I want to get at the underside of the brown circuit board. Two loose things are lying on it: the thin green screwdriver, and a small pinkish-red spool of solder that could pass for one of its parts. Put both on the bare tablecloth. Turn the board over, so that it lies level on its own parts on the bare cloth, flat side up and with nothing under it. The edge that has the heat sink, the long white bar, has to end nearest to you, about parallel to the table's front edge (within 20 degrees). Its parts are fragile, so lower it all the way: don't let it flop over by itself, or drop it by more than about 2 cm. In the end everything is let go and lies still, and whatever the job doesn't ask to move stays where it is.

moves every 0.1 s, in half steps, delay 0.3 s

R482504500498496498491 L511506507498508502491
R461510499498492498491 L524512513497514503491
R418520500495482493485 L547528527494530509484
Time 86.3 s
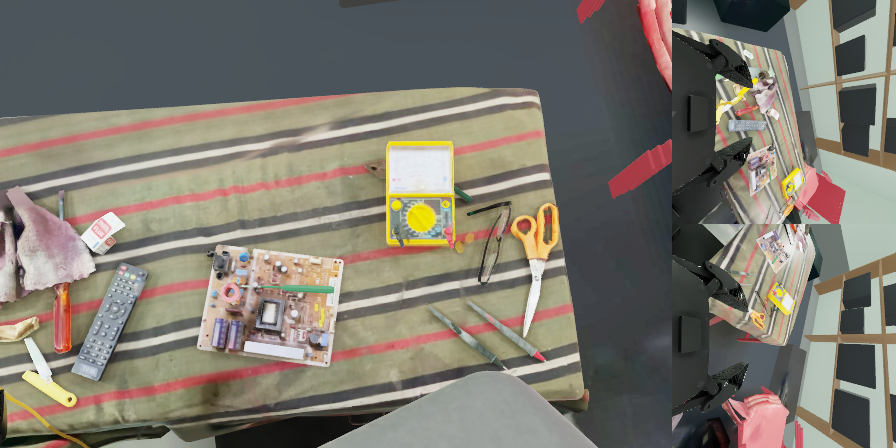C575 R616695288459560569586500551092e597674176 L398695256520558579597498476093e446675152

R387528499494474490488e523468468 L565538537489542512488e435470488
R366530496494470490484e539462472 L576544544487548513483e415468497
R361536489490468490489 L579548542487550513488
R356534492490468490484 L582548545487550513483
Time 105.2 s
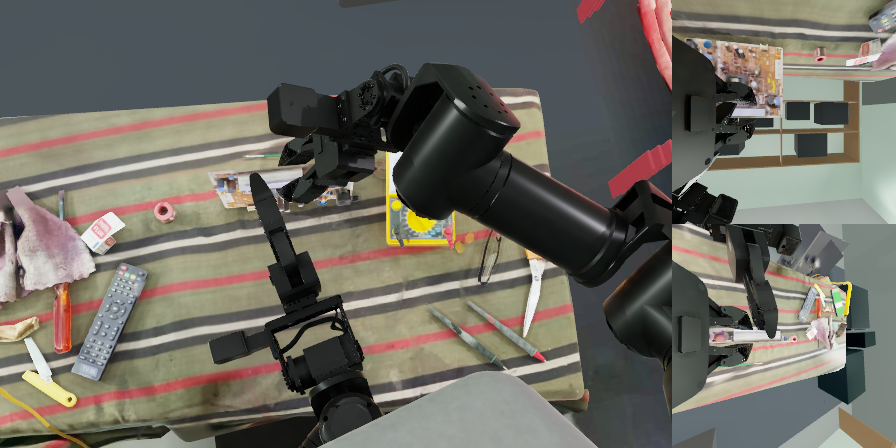C575 R483717318443582495491500600023e582663270 L475710318462500593502400500026e465690191

L461488452502508500500
R500500498504500501500 L420486462502508500500
R501500494508500502500 L400486471500510500500
R503506478522500501500 L382480476502508502500
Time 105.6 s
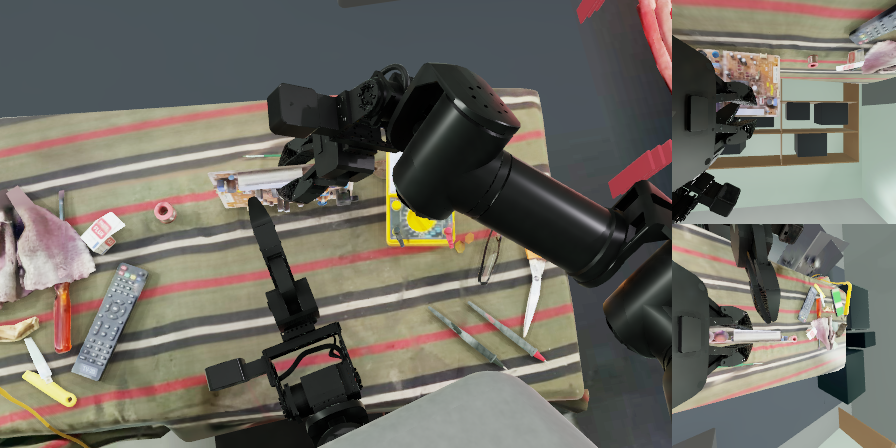C575 R483717318443582495491500600023e583664269 L472710308464499593502400500026e455689185

R504508464534500502500 L384478476502508502500
R503518441540498505500 L382478476500510502500
R504524437546498504500 L382476476502510500500e406432444
R505532433548498505500 L390476479502508502500e423430450
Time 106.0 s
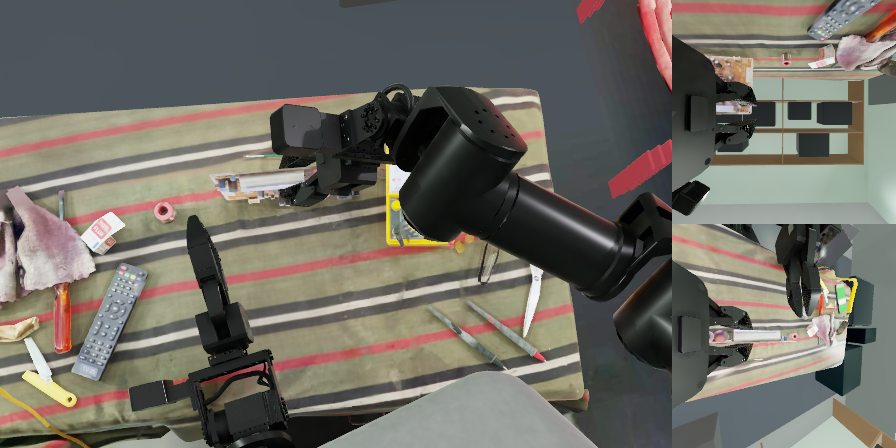C575 R484717315442581508491484598023e588667264 L450708303471500596501400500026e434682175

R500532434548496505500 L392482478500506502500
R504542437544498504500 L423482485502506502500
R503548441544498504500 L449486491
R504560446536498502500 L479494495
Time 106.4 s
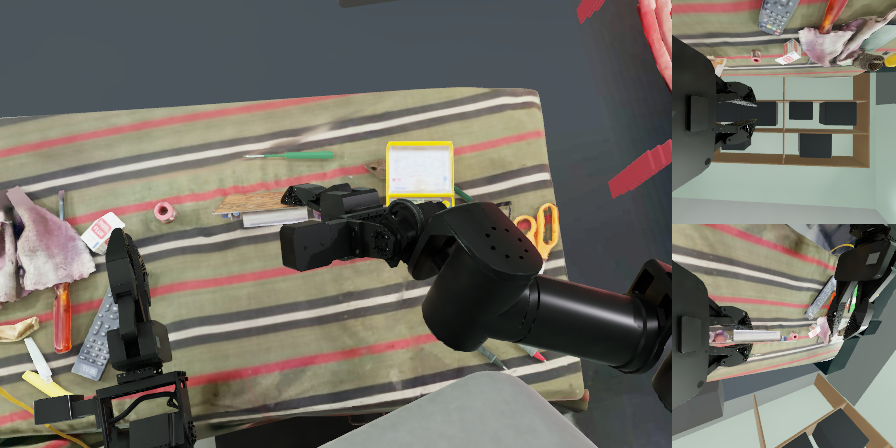C575 R485722306440570538493448585023e598674251 L429705298477500597500400500026e417670166

R504570448527498500500 L492496500
R504568462513500499500 L502496500
R506572464495500497500 L502496500
R510562476486500497508
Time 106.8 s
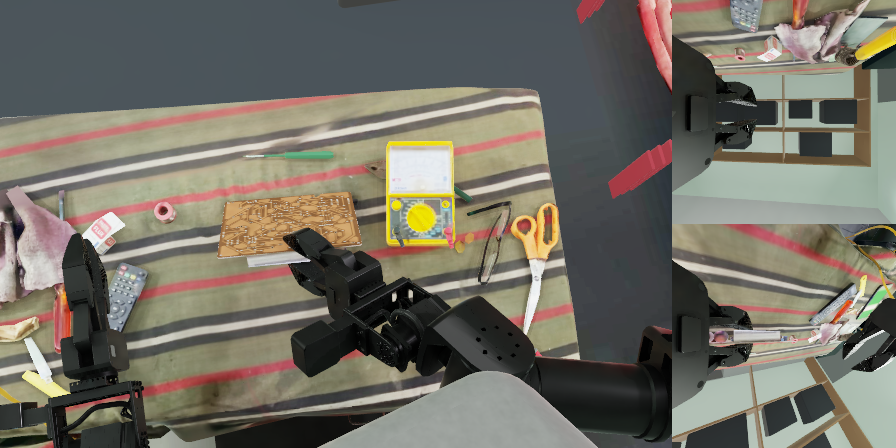C575 R484730298437554556495425566023e603678240 L422703297478500598502400500026e411663164

R513562478479500493500
R516556485477502493508
R517552489477502493508e495504495
R520546492483502492508
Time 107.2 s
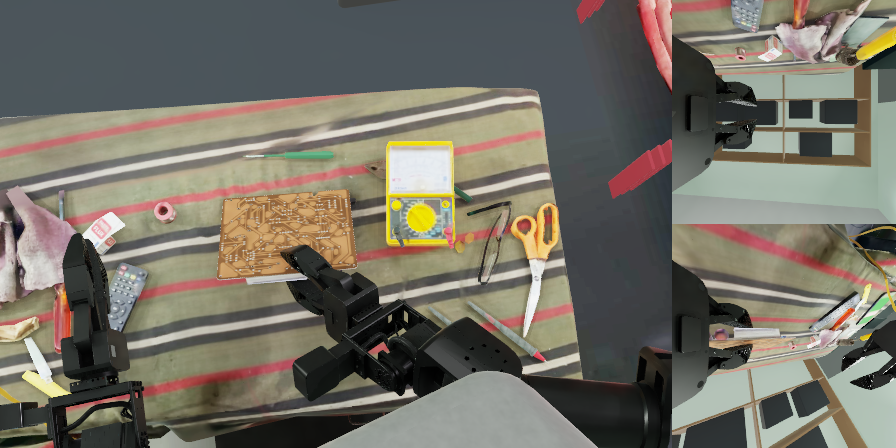C575 R483737295436554554495427568031e602679236 L422703297479500598502400500026e411663164

R520540492487502493508
R518536492492502492500
R518530494494502492508
R518526494495502495500
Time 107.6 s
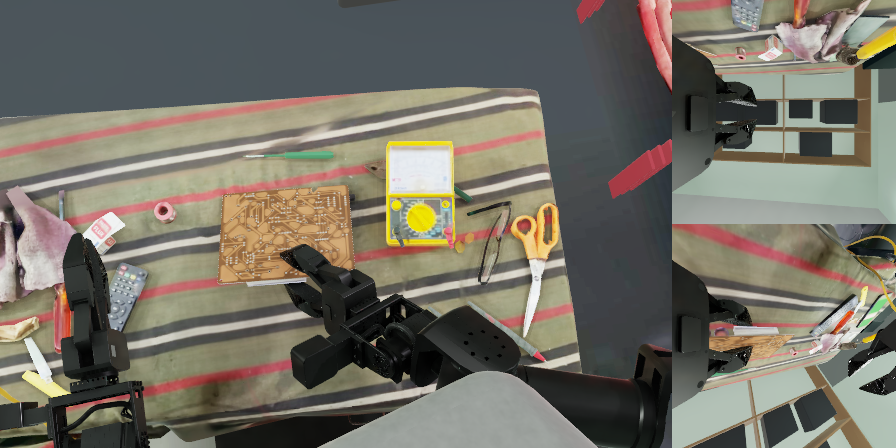C575 R483741294436559548494433574038e601680236 L422703297479499598502400500026e411663164

R515522495497502495500
R515520495
R513520495
R511516496497500497508
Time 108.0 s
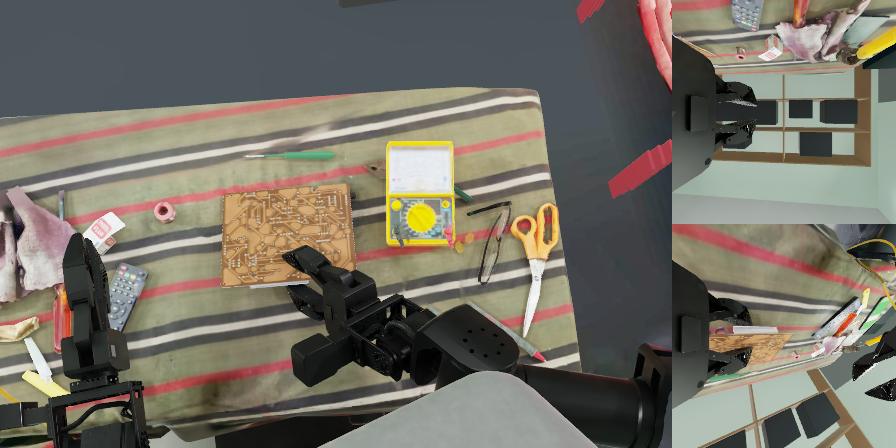C575 R483742294437561548493434575039e601680236 L422703297479499598502400500026e411663164

R509514496
R509512496
R507508497
R507508497
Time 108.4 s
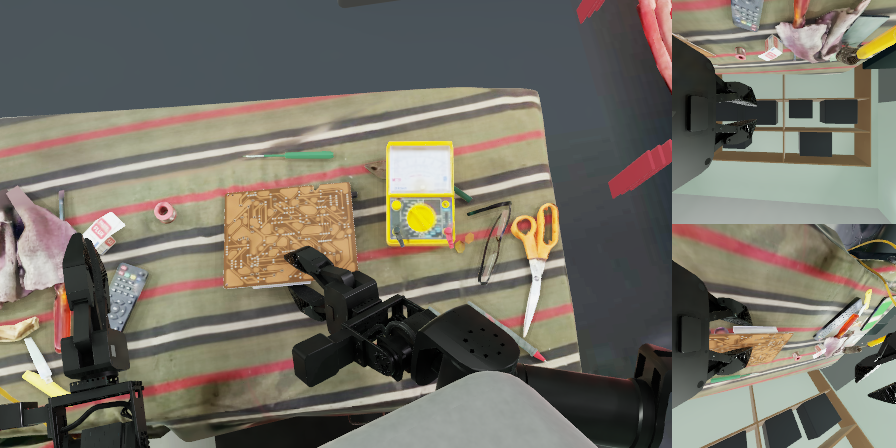C575 R484744293437562547493435576041e601680236 L422703297479499598502400500026e411663164

R503506497
R503504497
hold
hold
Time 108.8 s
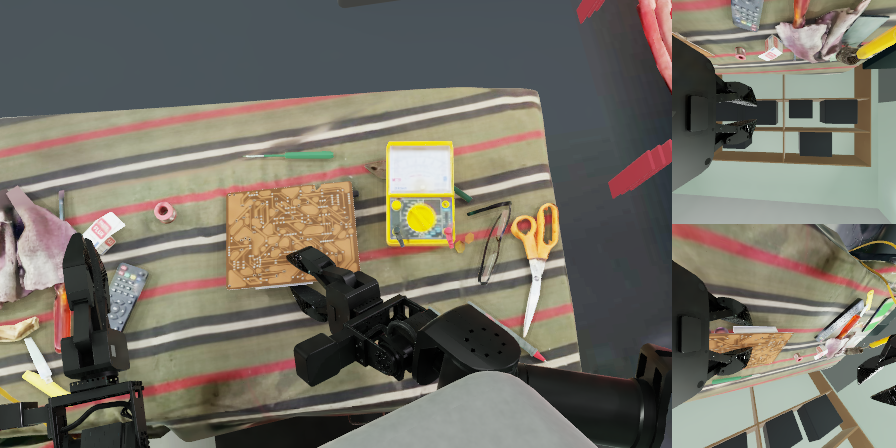C575 R485744293438562547493435576041e602680236 L422703297479499598502400500026e411663164

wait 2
R498500498500500500514
R498498498500500500509
R500498492500500500507
R501498488
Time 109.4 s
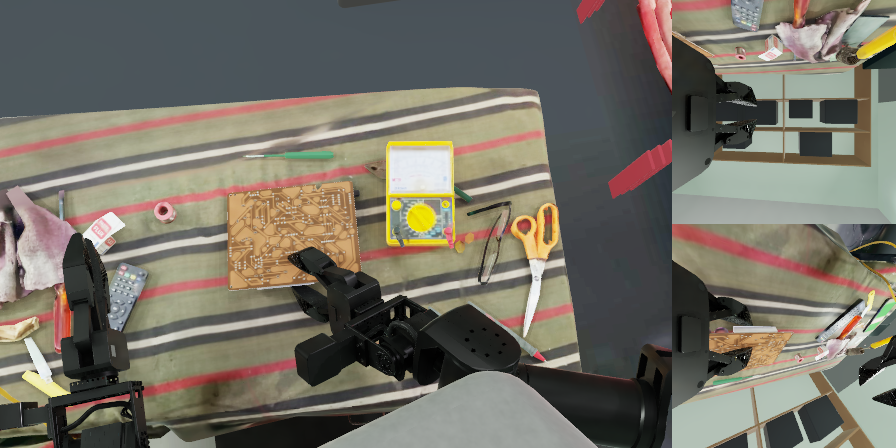C575 R485744293438563547493435576043e602680236 L422703297479499598502400500026e411663164

R502496480
R501494476
R507484471
R513474470
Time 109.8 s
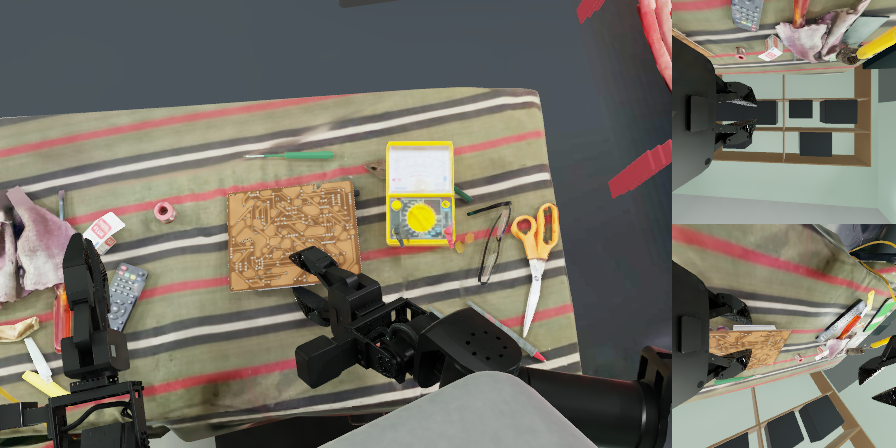C575 R486744292439563547493436576049e603680235 L422703297479499598502400500026e411663164

R524452477
R535434481502500502500
R553424491498500502500
R567418503495500503500
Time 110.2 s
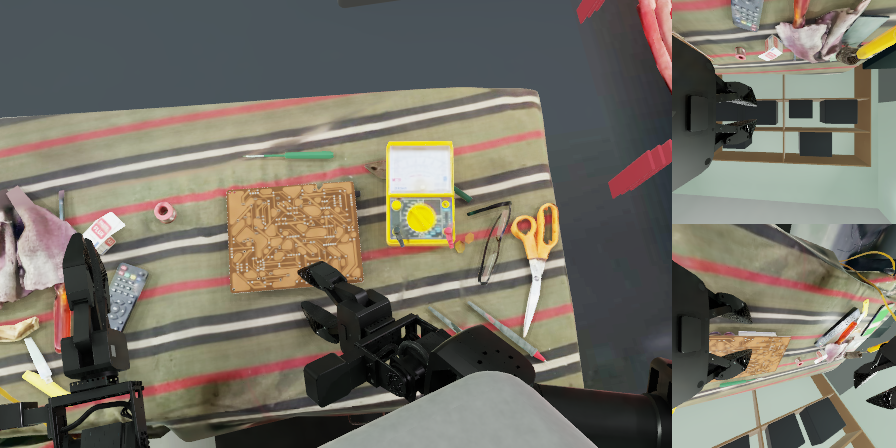C575 R491741285439564546492437577050e608677233 L422703297479499598502400500026e411663164

R575420515495500503500
R574424517495500503500
R551438518498500502500e550454487
R531454515e530472486
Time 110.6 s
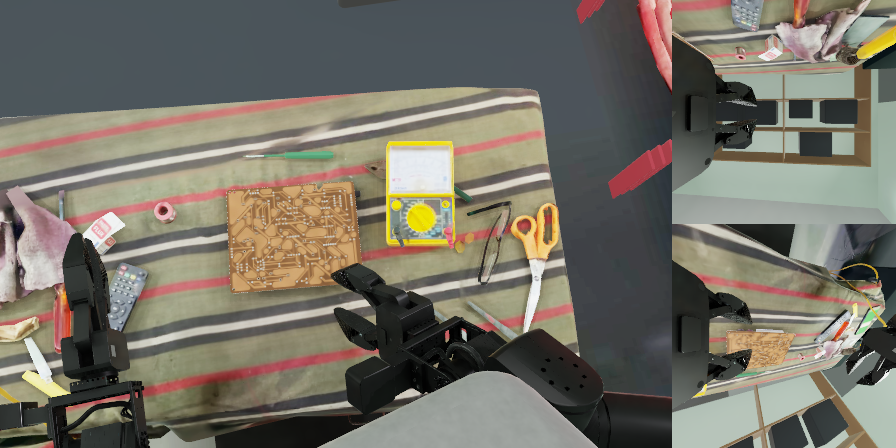C575 R505729283440568542491442581050e621669232 L422703297479499598502400500026e411663164

R510472510
R500484508
R492486506
R492486506
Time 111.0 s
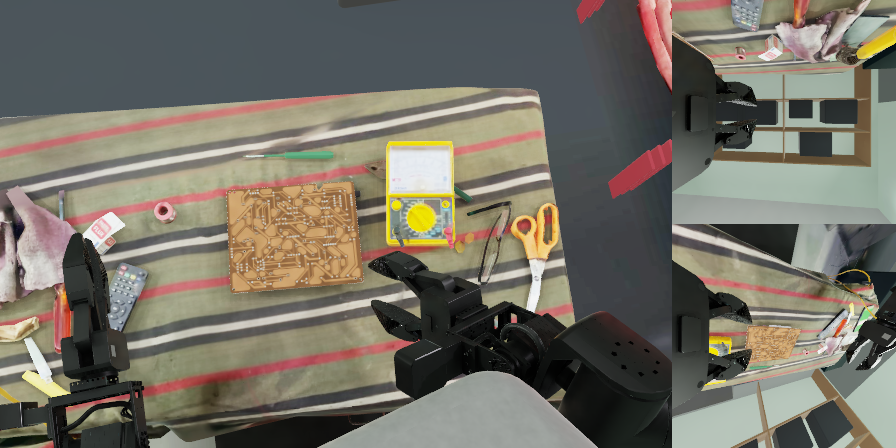C575 R514722285440569541491444582050e629661230 L422703297479499598502400500026e411663164

R492486506
R492486506
R495490505
R495494503
R497496503
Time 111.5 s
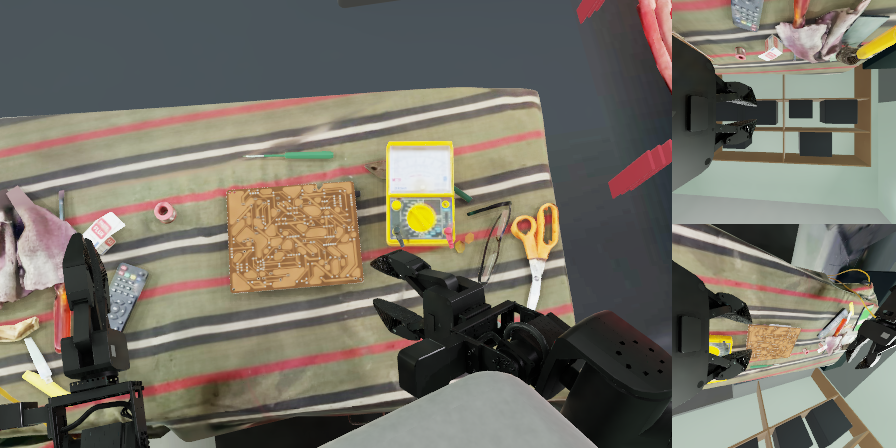C575 R514721285440568541492444582050e630660230 L422703297479499598502400500026e411663164

R498496502
hold
hold
hold
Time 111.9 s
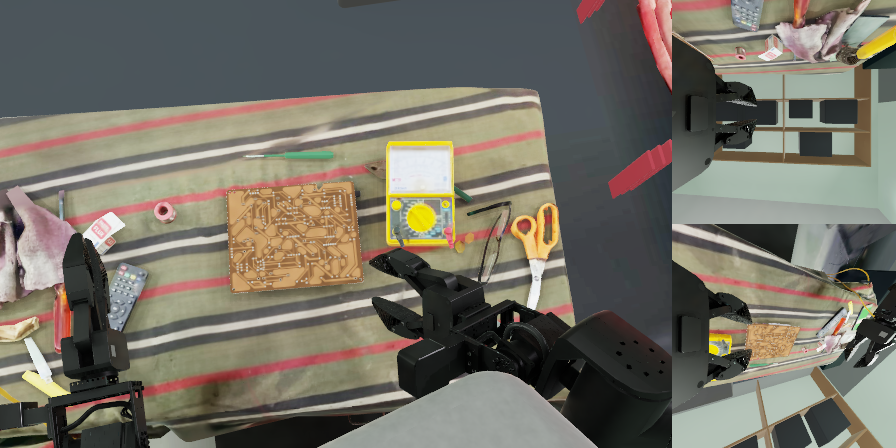C575 R514720285439568541492443582050e630661230 L422703297479499598502400500026e411663164

hold
hold
hold
hold
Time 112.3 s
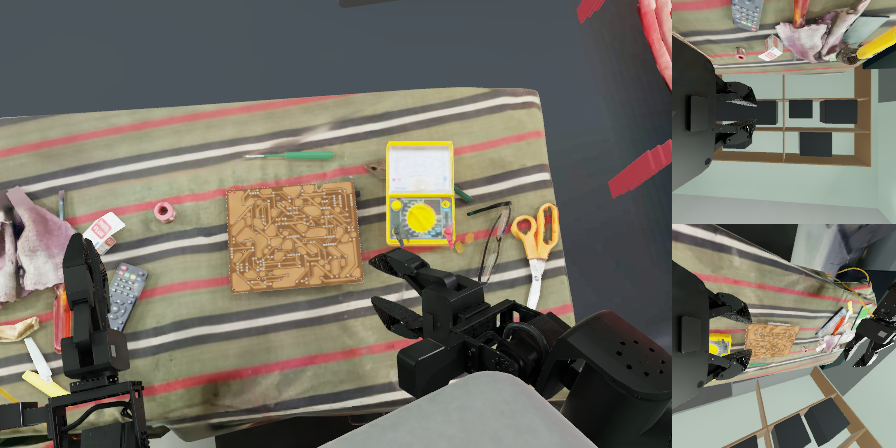C575 R514720285439568541492443582050e630661230 L422703297479499598502400500026e411663164

hold
hold
hold
hold
